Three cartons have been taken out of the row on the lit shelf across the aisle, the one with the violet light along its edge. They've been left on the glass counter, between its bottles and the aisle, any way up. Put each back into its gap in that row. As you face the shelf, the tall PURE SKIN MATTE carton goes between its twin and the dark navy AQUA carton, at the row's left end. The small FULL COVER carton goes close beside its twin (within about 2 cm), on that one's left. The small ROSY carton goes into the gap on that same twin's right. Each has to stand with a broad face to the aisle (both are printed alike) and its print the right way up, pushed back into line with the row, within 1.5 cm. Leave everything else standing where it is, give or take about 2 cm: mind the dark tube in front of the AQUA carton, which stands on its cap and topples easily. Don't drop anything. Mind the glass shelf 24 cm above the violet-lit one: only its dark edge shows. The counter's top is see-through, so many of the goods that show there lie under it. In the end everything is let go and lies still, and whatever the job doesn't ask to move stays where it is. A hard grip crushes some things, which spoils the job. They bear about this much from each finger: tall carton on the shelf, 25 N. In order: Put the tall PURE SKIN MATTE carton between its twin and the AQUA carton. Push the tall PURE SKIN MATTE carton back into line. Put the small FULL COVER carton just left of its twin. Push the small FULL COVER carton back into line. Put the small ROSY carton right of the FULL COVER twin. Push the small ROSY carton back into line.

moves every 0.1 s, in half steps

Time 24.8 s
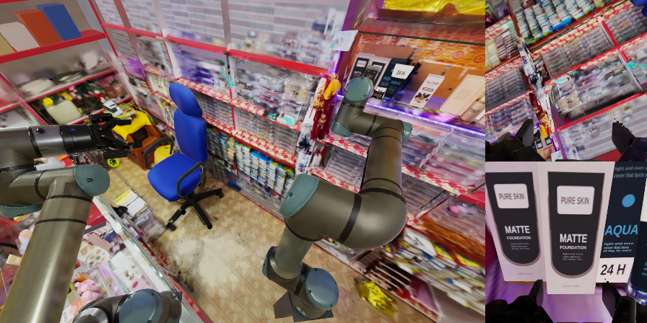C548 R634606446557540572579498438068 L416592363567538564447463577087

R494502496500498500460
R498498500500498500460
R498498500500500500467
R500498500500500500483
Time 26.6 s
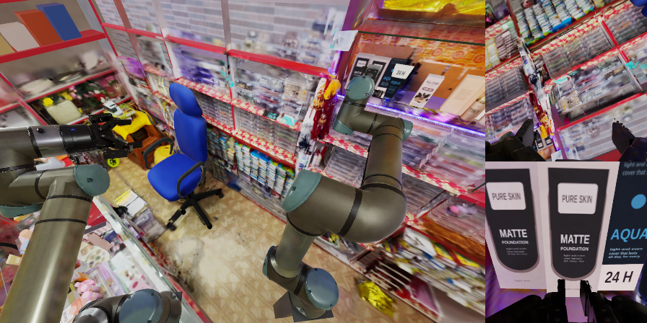C548 R637606450556540572579498439020 L416592363567538564447463577087

R511500515
R507500511
R504500504
R500498502
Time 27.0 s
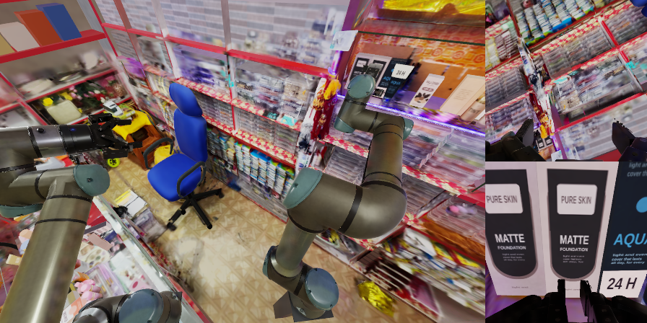C548 R638606452556540572579498439020 L416592363567538564447463577087

R490466477
R481430455
R478414444500500500540
R481428455500500500540
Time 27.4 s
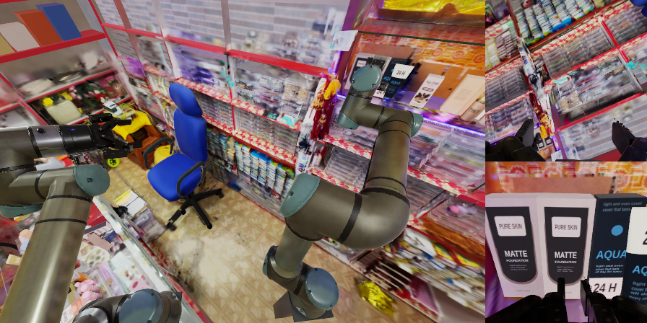C548 R635596445556541572579498439026 L416592363567538564447463577087

R483438461500500500540
R483438461502500498540
R490460473502500498529
R497482490502500500516
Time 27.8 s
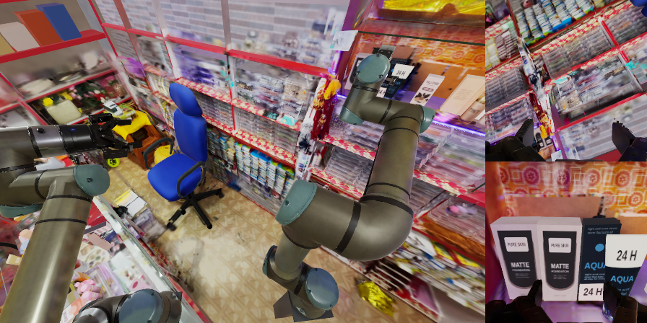C548 R633587439557540572579498439072 L416592363567538564447463577087

hold
hold
hold
hold
R495492482
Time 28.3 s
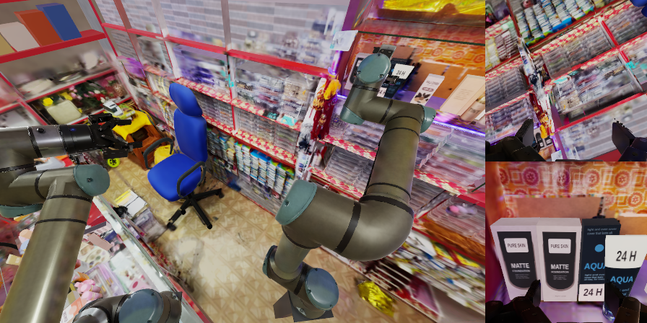C548 R633587439556540572579499439074 L416592363567538564447463577087

R480478433
R459464369
R438460323
R428474317
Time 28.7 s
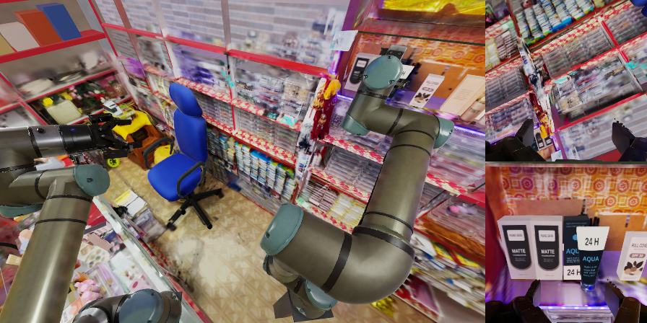C548 R625582415556540572579499439074 L416592363567538564447463577087

R430488343
R451498394
R475502452
R495502488
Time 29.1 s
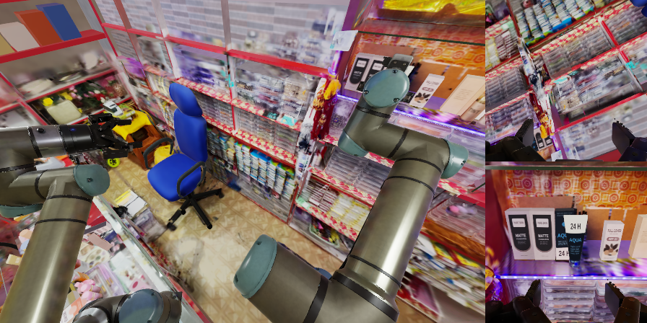C548 R617581398556540572579499439074 L416592363567538564447463577087

hold
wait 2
L487512513498498504500
L449548547495490512500
L390602589490480523500
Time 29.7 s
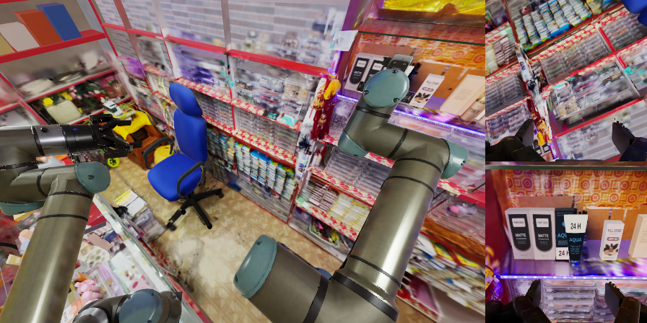C548 R617581398556540572579499439074 L411597368562543566446462575087

L326660617484470535500
L270716617473466544500
L339652569480478531500
L313678546474480532500
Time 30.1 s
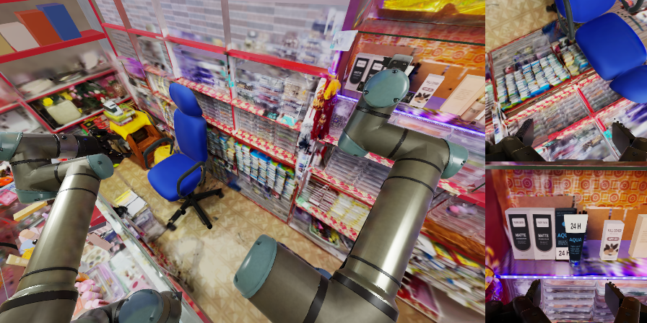C548 R617581398556540572579499439074 L377628385538563567443459571087

L264726516465482540500
L293700510468484534500
L296706468462490532500
L273738423452492533500
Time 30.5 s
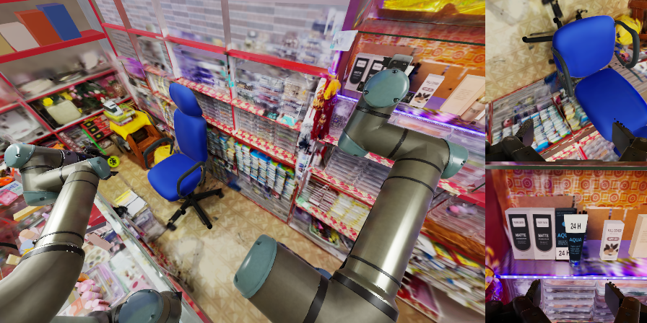C548 R617581398556540572579499439074 L338667384516583553445463575087

L302706429458494527500
L331690396458498521500
L333702360453502517500
L356674376459502515500
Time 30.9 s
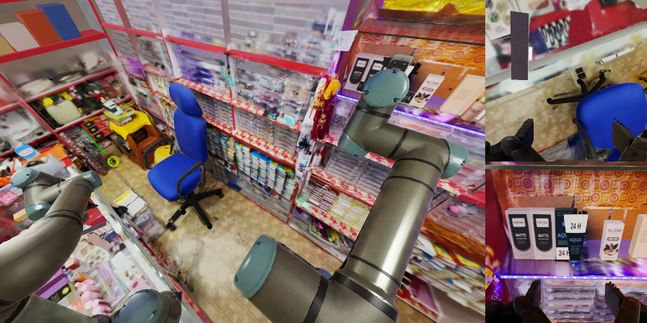C548 R617581398556540572579499439074 L303706363502597526449479583087

L392646374461506507500
L409638368464506504500
L400654343458508503500
L445592400474506500500
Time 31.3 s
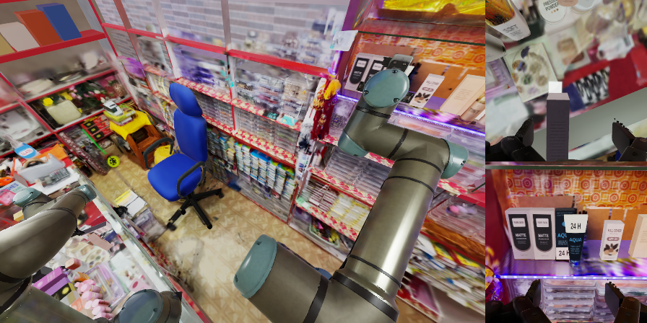C548 R617581398556540572579499439074 L286731340500600503453497588087

L477540454488502499500
L495510488
hold
hold
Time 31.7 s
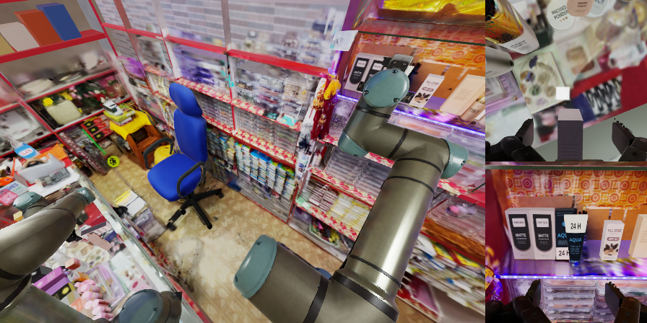C548 R617581398556540572579499439074 L284734336500600500453501588087

hold
L500508498500500500470
L504516496502500500470
L504528496500500500470
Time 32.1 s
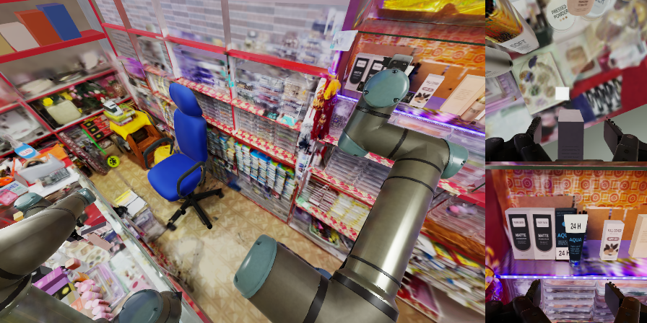C548 R617581398556540572579499439074 L285735336500600500453500588065

L502532498500500500485
L500530498
L502526500
L502524500
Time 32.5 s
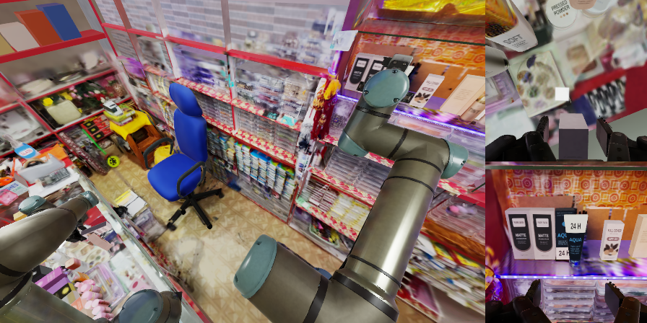C548 R617581398556540572579499439074 L285740336500600500453500588056

L502518500500500500467
L502510500500500500467
L502504500500500500467
L500502500500500500482
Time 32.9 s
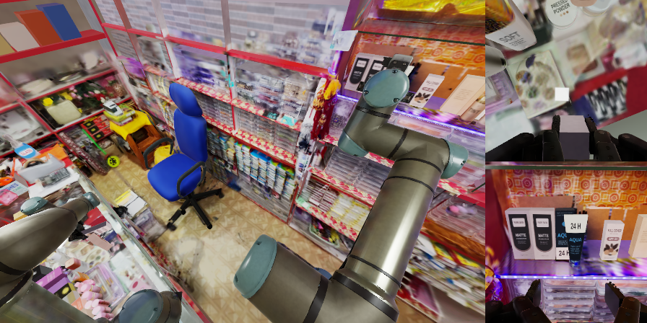C548 R617581398556540572579499439074 L285741336500600500453500588030

L500502500500500500494
L500502500500500500494
L502502500500500500494
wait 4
L502490498
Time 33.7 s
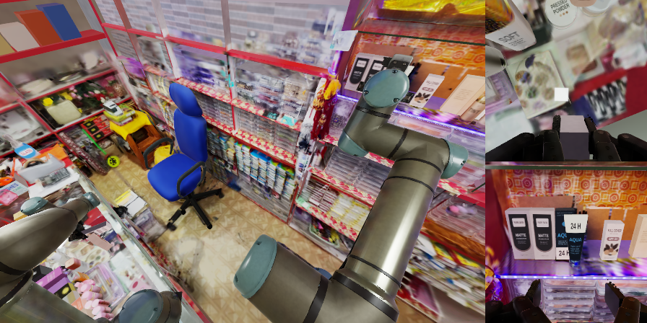C548 R617581398556540572579499439074 L285741336499600500453499588029

L502478498
L500432500
L498394502
L498370502
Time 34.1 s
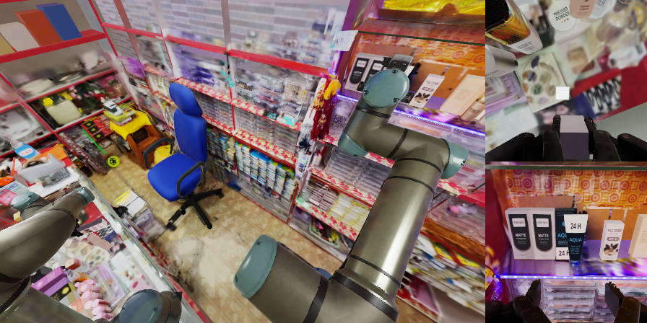C548 R617581398556540572579499439074 L285729336500600500453500588029

L500372500
L500372500
L500372500
L498418502
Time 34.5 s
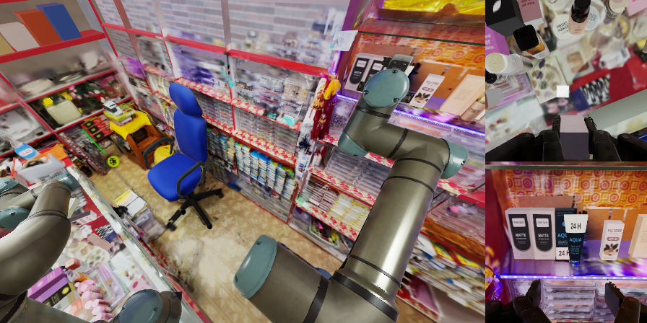C548 R617581398556540572579499439074 L285706336500600500453500588029

L498464502
hold
hold
L505494514
L523480552504500498490
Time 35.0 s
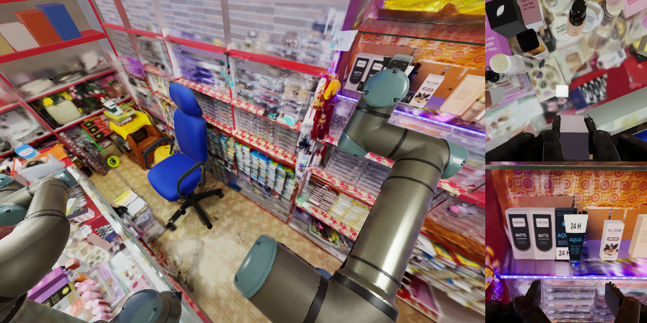C548 R617581398556540572579499439074 L286703337500600501453499588029

L553460606510500499490
L590438658518500497490
L631416697522500493490
L675394722527500488490
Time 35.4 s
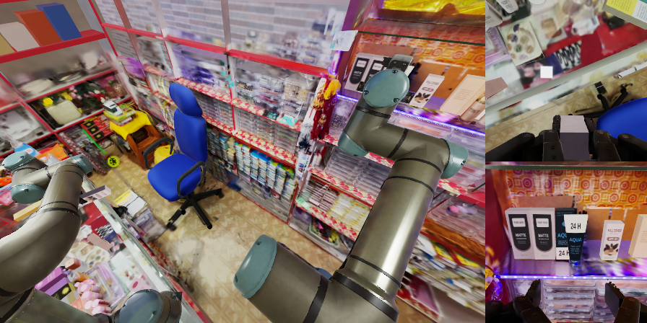C548 R617581398556540572579499439074 L304692367503599512453491588029

L627426645517500491490
L657416645519500487490
L710394660519502481490
L687406639517502483490
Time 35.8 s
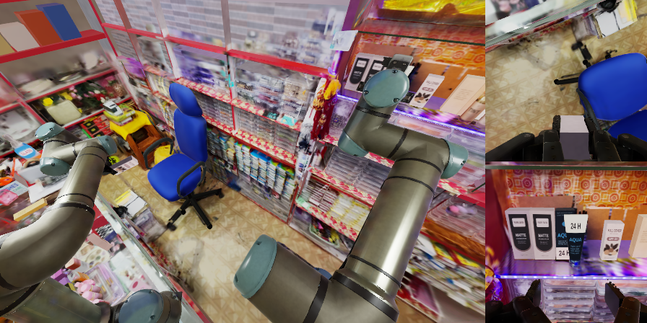C548 R617581398556540572579499439074 L337675397512596524452484586029

L709400616515504481490
L761380608516504473490
L732392594514506477490
L735394560508506474490
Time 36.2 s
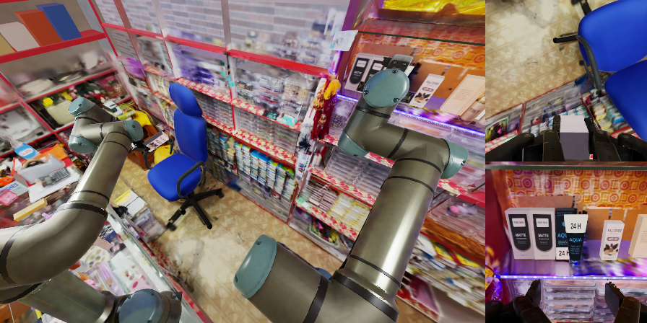C548 R617581398556540572579499439074 L377656415526591532452484586029

L772376538504508468490
L739392528504508472490
L723396497500510474490
L740388474498512472490
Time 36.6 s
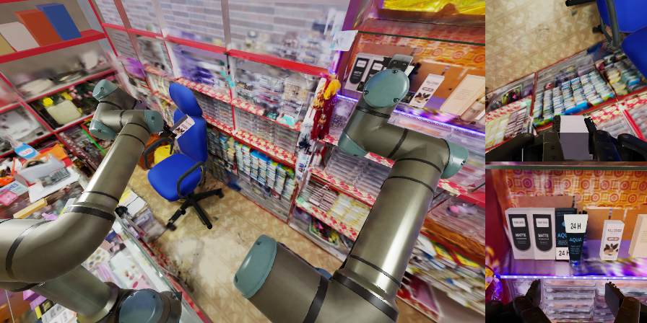C548 R617581398556540572579499439074 L422636419544585531455491589029

L710400474498510474490
L677412458495508478490
L676410444493510478490
L712392422490514473490
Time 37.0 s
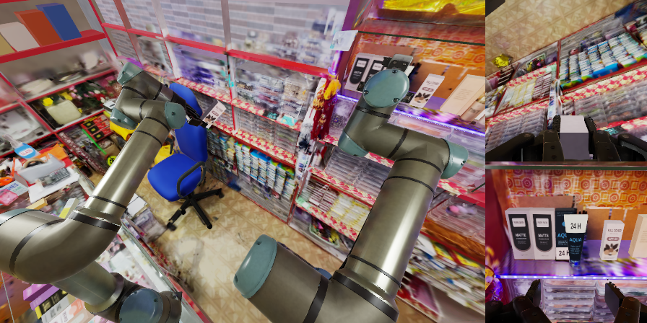C548 R617581398556540572579499439074 L460618410559577524460501592029

L649420432491512479490
L589450454495508488490
L536478478498504496490
L506492494
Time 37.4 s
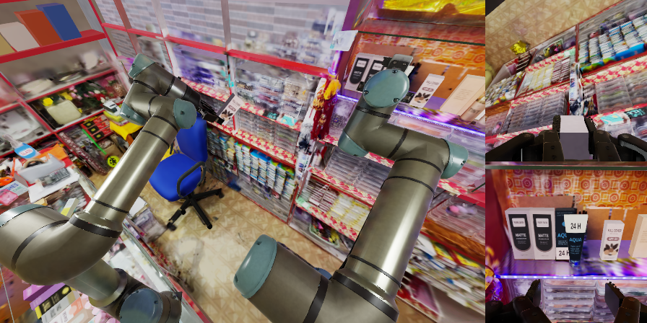C548 R617581398556540572579499439074 L476610403565573519465507593029

hold
hold
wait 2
R473506516504494504500
R402518552511476517500
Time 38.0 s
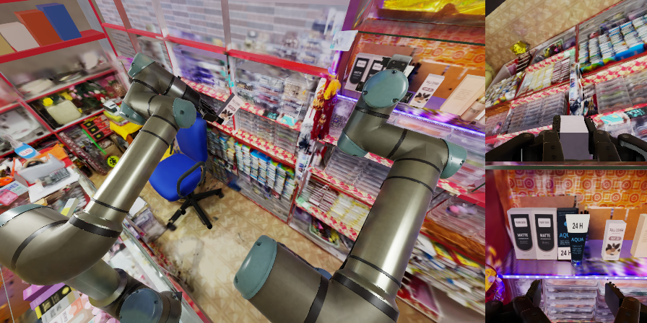C548 R614581400554540574581501441074 L476609403565573519465507593029

R297534593520452535500
R194548604522432554500
R277534563513452539500
R239536535509446547500
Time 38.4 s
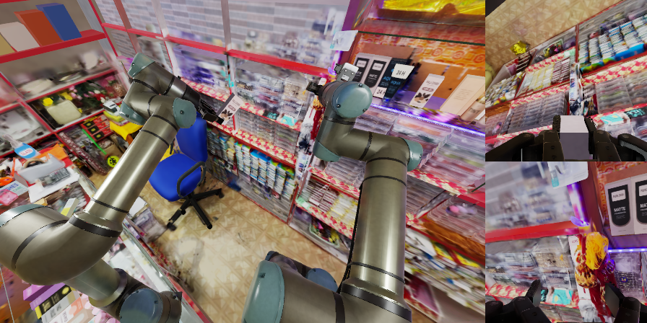C548 R570588414514540591591530472074 L476609403565573519465507593029

R183540499504434556500
R222536493503442548500
R245530453493446546500
R245528421487444545500
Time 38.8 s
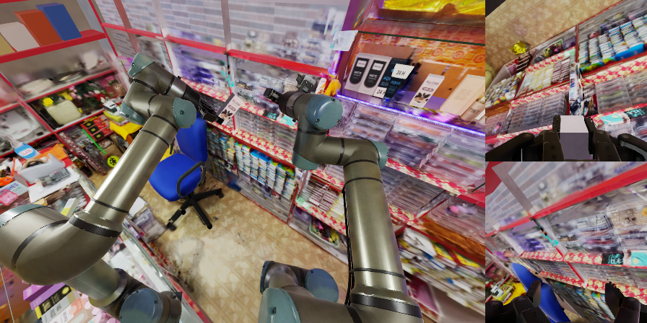C548 R519594410468537587581558505074 L476609403565573519465507593029

R280524429489452539500
R348518432490464527500
R401512449491476517500
R419510456491480513500
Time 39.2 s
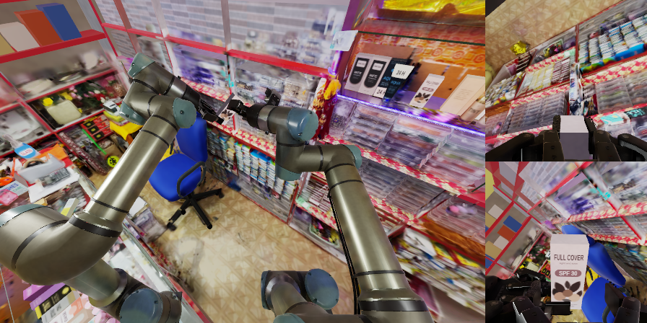C548 R489597397442534574566573519074 L476609403565573519465507593029

R483504491
hold
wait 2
R487510519
R456526553500498502500
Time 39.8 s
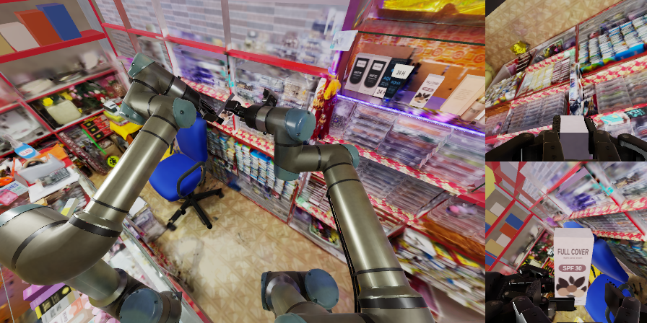C548 R486599399441534573566573519074 L476609403565573519465507593029

R444534564
R461522541
R489506511
hold
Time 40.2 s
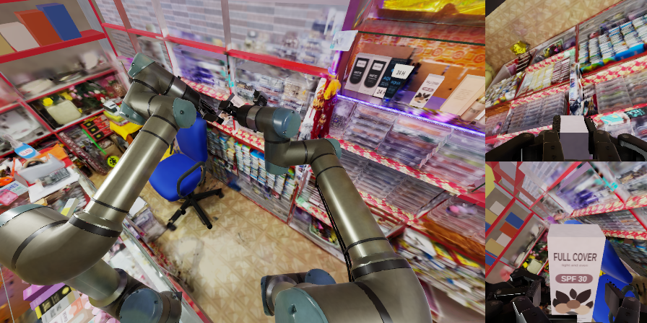C548 R480602406440534572565574519074 L476609403565573519465507593029

hold
hold
R500498500500500502468
R500498500500500502468
R500498500500500500468
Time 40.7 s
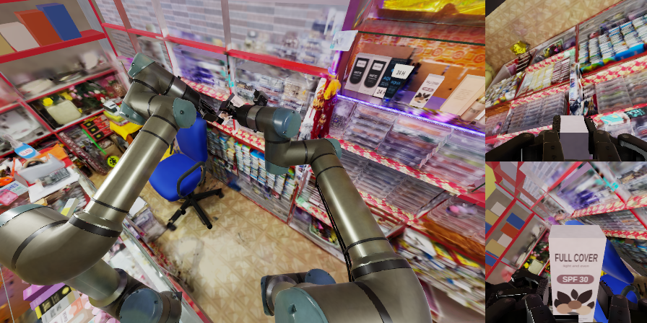C548 R480602406440534572564574519053 L475609403565573519465507593029

R500500500500500500483
R498500498500500500494
R498500498500500500495
R498500498500500500495
